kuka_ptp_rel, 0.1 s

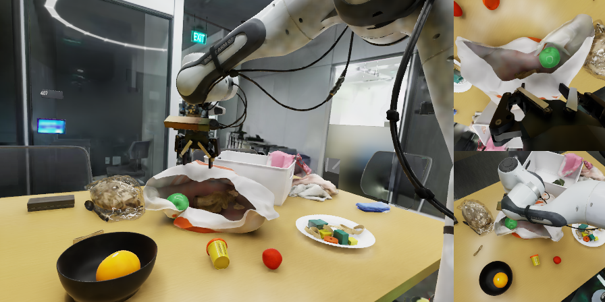R joints 2 19 -7 -99 -9 123 67, 665 -77 173, 7 -17 -98, 92 40 0, 88. Camera 101 481 338, 62 -77 -13, -77 -63 7

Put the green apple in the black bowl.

PTP_REL {A1 0.57, A2 0.43, A3 0.22, A4 0.17, A5 -0.21, A6 0.10, A7 0.53}
GRIP(88.0)
